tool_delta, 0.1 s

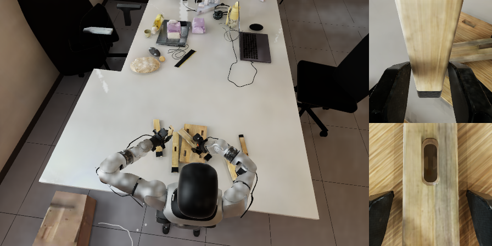R 91 1019 469, -38 83 41, 73 -1 68, 55. L -52 912 486, 61 43 66, 67 17 -73, 25. Camera 1057, 2 86 52, 100 -3 0

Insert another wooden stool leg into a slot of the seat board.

R511503467500502502501 L500500500500500500475
